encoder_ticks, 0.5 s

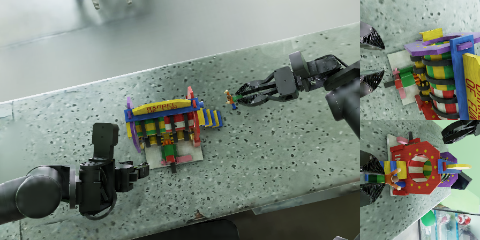R joints -53 -58 67 -64 -50 -15 75, 480 -249 114, 3 89 -45, 100 -5 -3, 13. L joints -93 61 -107 -139 140 15 57, 326 73 129, 29 -32 -90, -28 -93 24, 33. Camera 148 -13 1018, 31 -5 -95, -17 -99 0
1449,1389,2808,1319,1484,1882,2898,13,988,2742,830,462,3638,2222,2695,33

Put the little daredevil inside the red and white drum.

1537,1473,2741,1400,1409,1789,2958,0,1100,2606,857,440,3651,1972,2827,34
